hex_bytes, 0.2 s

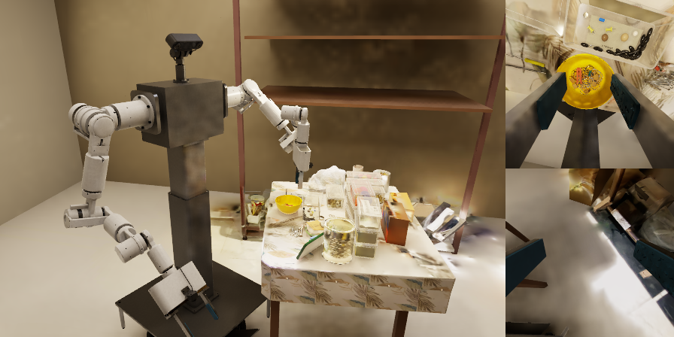R -149 815 854, 58 68 -44, -62 3 -79, 94. L 208 620 1500, -3 100 3, 8 4 -100, 47. Base. Camera 761, 0 34 94, 100 0 0

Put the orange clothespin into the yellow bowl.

80080080080080080000089A82364E7858528047E7800800800
